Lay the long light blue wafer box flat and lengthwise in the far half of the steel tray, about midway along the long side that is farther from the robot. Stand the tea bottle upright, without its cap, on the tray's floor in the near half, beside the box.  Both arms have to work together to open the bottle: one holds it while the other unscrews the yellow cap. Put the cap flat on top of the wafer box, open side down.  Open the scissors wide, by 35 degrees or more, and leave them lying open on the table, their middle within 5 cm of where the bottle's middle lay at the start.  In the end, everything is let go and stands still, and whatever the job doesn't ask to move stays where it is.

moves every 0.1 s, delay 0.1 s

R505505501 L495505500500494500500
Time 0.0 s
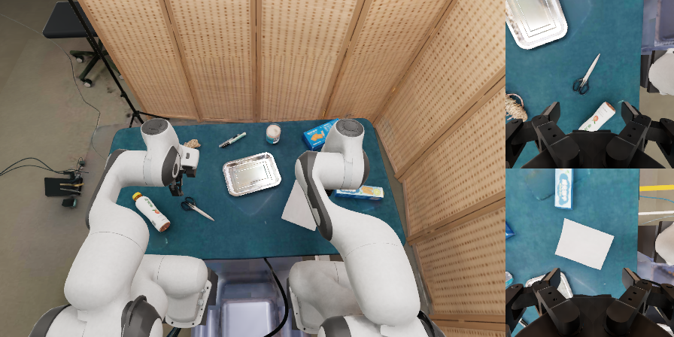C562 R556724356500600501495501400085e549640237 L429729359499600496494496400085e425640244

R510510503 L490509500500487500500
R517516505 L486514500501483501500
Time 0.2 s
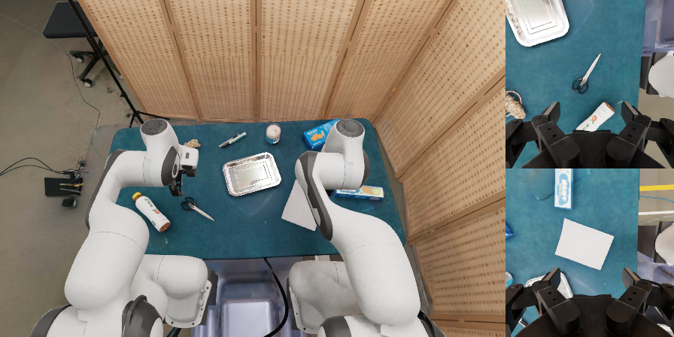C562 R559727356500600501495501400085e549640239 L426731359499600496507496400085e426640244

R519518507 L486515500501482501500
R519518507500501500500 L487516500501481501500
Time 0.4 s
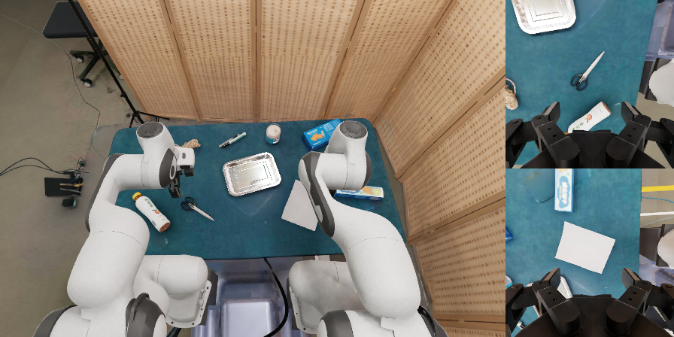C562 R562730358500600500494500400085e549638241 L423734358499600496521497402085e428640245

R519518506 L486516500500481500500
R519518506 L486515501500481500500
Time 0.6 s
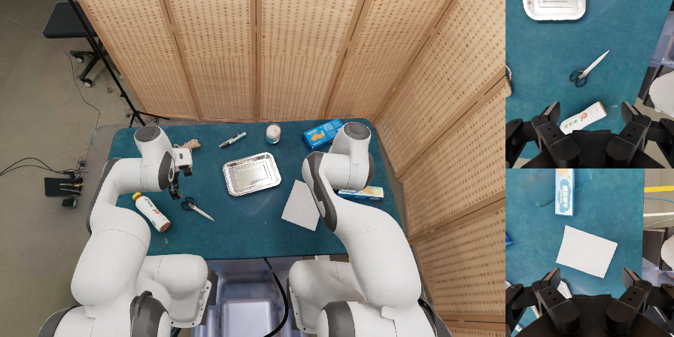C562 R566734359500600500494500400085e550637244 L420737358500600496535497406085e429639246

R519518506 L486515501500481501500
R519518506500501500500 L486515501501482501500
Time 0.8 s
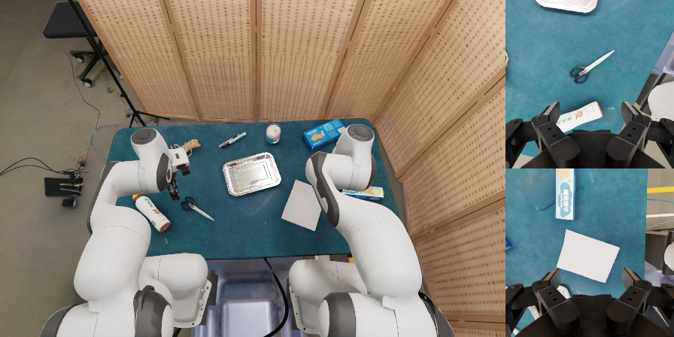C562 R570738360500600500493500400085e550636248 L417740358499600496548497412085e431639248

R519518506 L486516500501482501500
R519518506 L485515500501481500500
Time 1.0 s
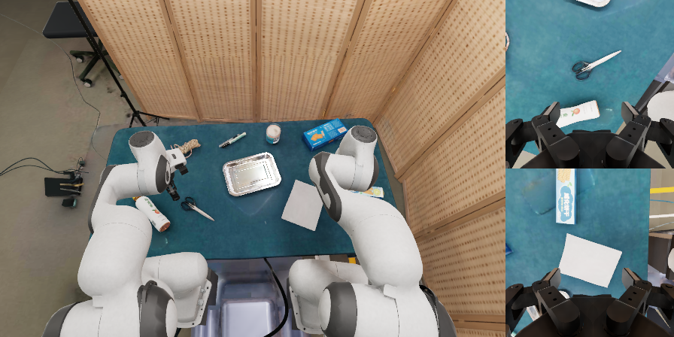C562 R573740361499600500492500400085e551635251 L414742358499600497557498418085e432638249

R519518507 L486515501500481500500
R519518506 L486515501500481500500
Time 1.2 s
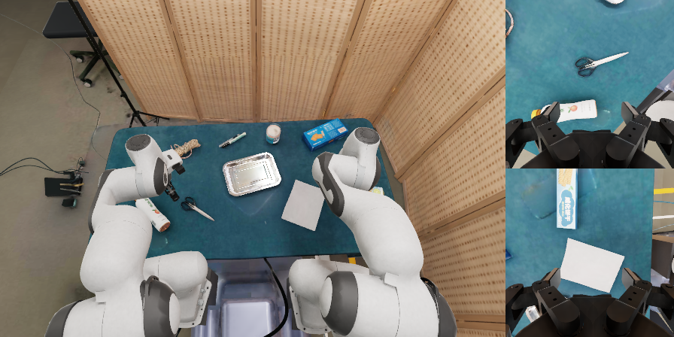C562 R577745362499600500492500400085e552634256 L410746358500600497571498429085e433637251

R519517506500501499500 L486516501500481501500
R519517506 L486515501501481501500
